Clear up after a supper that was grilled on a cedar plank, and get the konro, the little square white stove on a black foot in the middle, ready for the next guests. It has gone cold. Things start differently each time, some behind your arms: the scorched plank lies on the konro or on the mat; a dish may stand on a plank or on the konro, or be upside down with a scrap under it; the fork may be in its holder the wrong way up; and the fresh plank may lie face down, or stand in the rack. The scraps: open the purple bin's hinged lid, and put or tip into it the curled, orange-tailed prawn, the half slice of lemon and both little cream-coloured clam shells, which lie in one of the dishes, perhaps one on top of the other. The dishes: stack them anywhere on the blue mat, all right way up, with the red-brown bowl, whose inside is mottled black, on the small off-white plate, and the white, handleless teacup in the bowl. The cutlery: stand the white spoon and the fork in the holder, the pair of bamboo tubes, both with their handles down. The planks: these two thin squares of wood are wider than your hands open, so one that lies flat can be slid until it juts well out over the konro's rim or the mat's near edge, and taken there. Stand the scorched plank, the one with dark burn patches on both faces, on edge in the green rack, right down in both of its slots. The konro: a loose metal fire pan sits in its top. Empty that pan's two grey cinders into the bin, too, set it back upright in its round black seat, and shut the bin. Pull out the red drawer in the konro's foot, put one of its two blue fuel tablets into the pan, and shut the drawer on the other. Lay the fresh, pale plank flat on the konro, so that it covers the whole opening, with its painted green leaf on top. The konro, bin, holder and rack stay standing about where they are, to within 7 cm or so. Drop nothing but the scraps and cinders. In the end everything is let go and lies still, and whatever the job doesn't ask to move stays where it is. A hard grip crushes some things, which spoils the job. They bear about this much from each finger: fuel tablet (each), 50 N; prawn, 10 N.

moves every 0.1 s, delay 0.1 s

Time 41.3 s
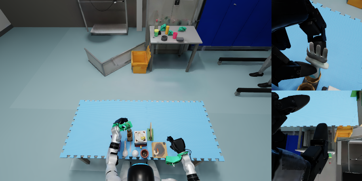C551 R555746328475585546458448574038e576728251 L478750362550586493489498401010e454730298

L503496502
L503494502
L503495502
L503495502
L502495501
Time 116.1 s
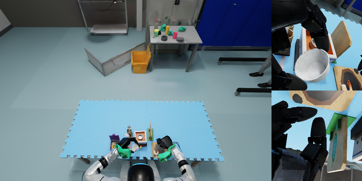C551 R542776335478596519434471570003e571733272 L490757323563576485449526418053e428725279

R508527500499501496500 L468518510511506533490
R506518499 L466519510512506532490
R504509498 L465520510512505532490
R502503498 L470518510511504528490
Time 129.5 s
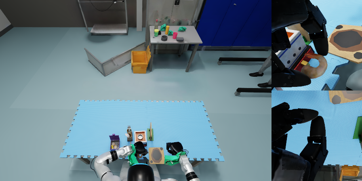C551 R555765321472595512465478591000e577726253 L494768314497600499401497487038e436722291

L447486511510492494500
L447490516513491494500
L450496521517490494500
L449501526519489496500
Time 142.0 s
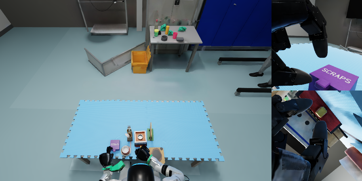C551 R503782328501569572402487513028e556742277 L445772322504574567508567426032e431735249

R495499498500499501505 L500500500500500500505
R497499499 L500500500500500500505
R498500499 L500500500500500500505
L500500500500500500505
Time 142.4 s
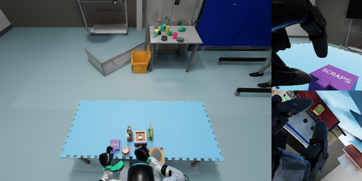C551 R502782327500569572402487512028e556743277 L445772322504574567508567426032e431735249

L500500500500500500505
L500500500500500500505
R500504505 L500500500500500500505
R500509510 L500500500500500500505
R501512512 L500500500500500500505
R503512512 L500500500500500500505
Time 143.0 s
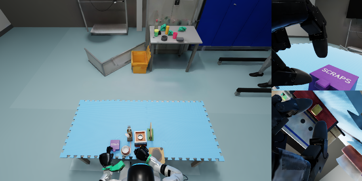C551 R502784330499569573402486511028e554743278 L445772322504574567508567426032e431735249

R503508508 L500500500500500500505
R503504504e499497506 L500500500500500500505
R501501501500500499476e501497505 L500500500500500500505
R500501499500500500476 L500500500500500500505
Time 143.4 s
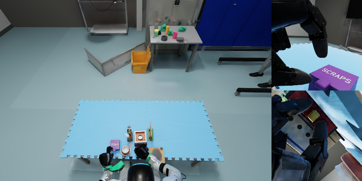C551 R502786332499568573402486512025e552743280 L445772322504574567508567426032e431735249

R501502499499500500484 L500500500500500500505
L500500500500500500505
L500500500500500500505
L500500500500500500505
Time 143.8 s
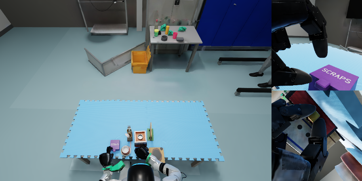C551 R502786332499569573402486512012e553743280 L445772322504574567508567426032e431735249

L500500500500500500505
R501501493498500500500 L500500500500500500505
R501501485496499500500 L500500500500500500505
R500501482491499501500 L500500500500500500505
R500501482486498501500 L500500500500500500505
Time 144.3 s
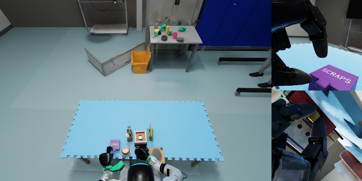C551 R502786329498572570402486511012e555742280 L445772322504574567508567426032e431735249

R500502483483497501500 L500500500500500500505
R500502483481497502500 L500500500500500500505
R500501484482498502500 L500500500500500500505
R500501485483498502500 L500500500500500500505
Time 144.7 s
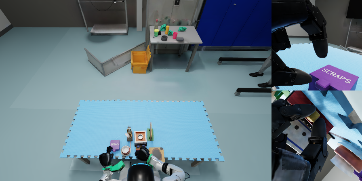C551 R502786323494584554402486511012e558740280 L445772322504574567508567426032e431735249

R500501487485499501500 L500500500500500500505
R500501489487499501500 L500500500500500500505
R500501490489499501500 L500500500500500500505
R500501491490499501500 L500500500500500500505
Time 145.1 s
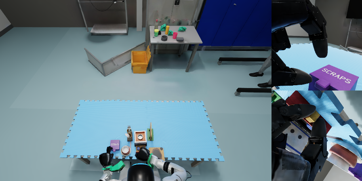C551 R502786319492591540402487511012e560738281 L445772322504574567508567426032e431735249

R500500493492499501500 L500500500500500500505
R501500494494499501500 L500500500500500500505
R500500496496499500500 L500500500500500500505
L500500500500500500505
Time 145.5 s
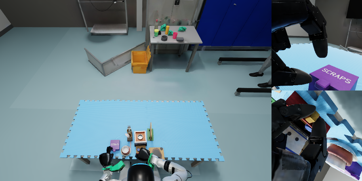C551 R502786317491594533402486511012e561737281 L445772322504574567508567426032e431735249

R500500499499500500525 L500500500500500500505
R501499500500501500525 L500500500500500500505
R501499500500501500517 L500500500500500500505
R500499500500501500512 L500500500500500500505
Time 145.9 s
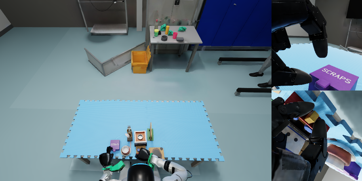C551 R502786317491594532401487511022e561737281 L445772322504574567508567426032e431735249

R501500501500501500509 L500500500500500500505
R501500501500501500507 L500500500500500500505
R500500500500500500506 L500500500500500500505
R500500500500500500505 L500500500500500500505
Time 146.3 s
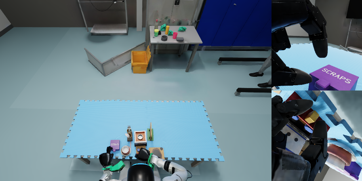C551 R502786317491594532402487511026e562737281 L445772322504574567508567426032e431735249

R500500500500500500505 L500500500500500500505
R500500500500500500505 L500500500500500500505
R500500500500500500505 L500500500500500500505
R500500500500500500505 L500500500500500500505
R500500500500500500505 L500500500500500500505
R500491499500500500505 L500500500500500500505
R500483497500500500505 L500500500500500500505
R500476499500499501505 L500500500500500500505
R499474502501499501505 L500500500500500500505
R496482507504491502506 L500500500500500500505
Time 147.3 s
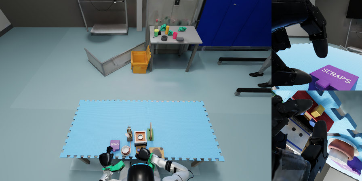C551 R503780317492594532401487512026e563735282 L445772322504574567508567426032e431735249

R492490511508483503506 L500500500500500500505
R486501509511482499506 L500500500500500500505
R482508504513484495506 L500500500500500500505
R485506505514494490506 L500500500500500500505
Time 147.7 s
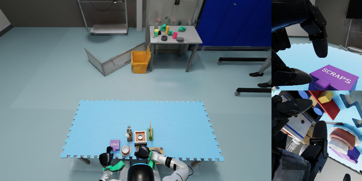C551 R498778320483590540401485492027e562733285 L445772322504574567508567426032e431735249

R495504511514503487505 L500500500500500500505
R500503513511507489505 L500500500500500500505
R501504512508506493505 L500500500500500500505
R502504508504504496505 L500500500500500500505
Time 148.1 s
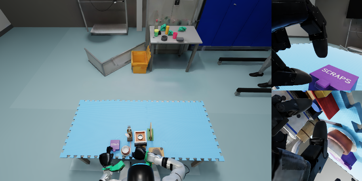C551 R496780323496586551400498495028e558735287 L445772322504574567508567426032e431735249

R503502506503502497505 L500500500500500500505
R501501502502500498505 L500500500500500500505
R500500501501499499505 L500500500500500500505
R500500501501500499505 L500500500500500500505
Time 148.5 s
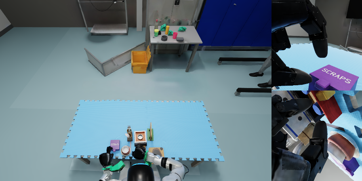C551 R497780324498585552400500497028e557736287 L445772322504574567508567426032e431735249

R500500501501500499505 L500500500500500500505
R500506505501500499505 L500500500500500500505
R499512509501499500505 L500500500500500500505
R499514510501499500505 L500500500500500500505
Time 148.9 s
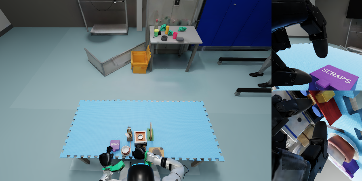C551 R497782325499585552400500497028e556736287 L445772322504574567508567426032e431735249

R501513510 L500500500500500500505
R501508506 L500500500500500500505
R500503503 L500500500500500500505
R499500501500499500470 L500500500500500500505
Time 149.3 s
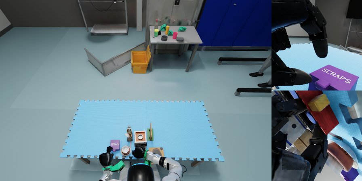C551 R497786327499585552400501497028e554737288 L445772322504574567508567426032e431735249

R499499501500499500470 L500500500500500500505
R499499500500499500483 L500500500500500500505
R499499500500500500483 L500500500500500500505
R499499500500500500483 L500500500500500500505
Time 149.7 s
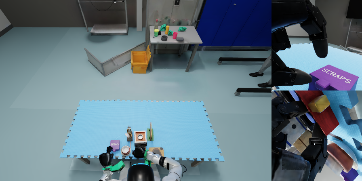C551 R497786327499585553400501497022e555737288 L445772322504574567508567426032e431735249

L500500500500500500505
L500500500500500500505
L500500500500500500505
L500500500500500500505
R500489497 L500500500500500500505
R500479494 L500500500500500500505
R500458493 L500500500500500500505
R501442494500501501490 L500500500500500500505
R502430500500503501490 L500500500500500500505
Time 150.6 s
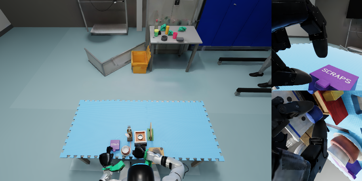C551 R499774326501584554400503497022e558732289 L445772322504574567508567426032e431735249

R503428505500504500490 L500500500500500500505
R505445524499504501490 L500500500500500500505
R507463538498504502490 L500500500500500500505
R509495550497505503490 L500500500500500500505
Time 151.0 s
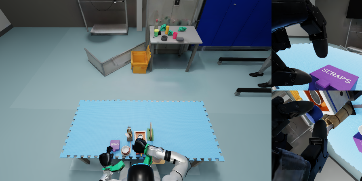C551 R499754331503584555400504500022e561724294 L445772322504574567508567426032e431735249

R509515555498505503490 L500500500500500500505
R508525541498504502490 L500500500500500500505
R509525526 L500500500500500500505
R508514513 L500500500500500500505
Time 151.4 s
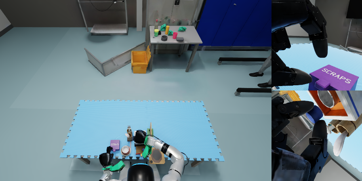C551 R500760346502586551400501503022e556722299 L445772322504574567508567426032e431735249

R505504508 L500500500500500500505
R504499505 L500500500500500500505
R503498504 L500500500500500500505
R502498504 L500500500500500500505
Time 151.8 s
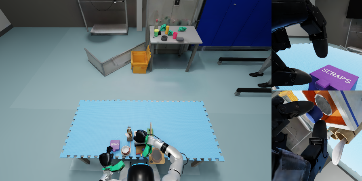C551 R501761347503586551400501503022e555723299 L445772322504574567508567426032e431735249

R502498504 L500500500500500500505
R502498504 L500500500500500500505
R501497503 L500500500500500500505
R501497502 L500500500500500500505
